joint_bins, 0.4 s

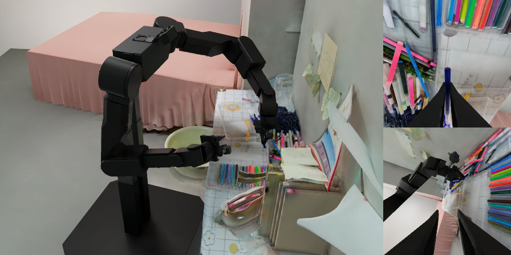R joints 9 1 7 -110 -72 4 61, 434 -12 168, 40 90 -14, 29 -27 -92, 35. L joints 68 -35 -99 76 66 -24 -59, 571 178 67, 1 -7 -100, -95 -33 2, 8. Torso joints 60. Base. Camera 717 -1203 1067, -27 78 -56, 94 33 0

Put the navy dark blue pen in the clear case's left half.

128 128 128 128 128 128 128 89 129 143 127 128 121 118 134 0 128 128 128 128
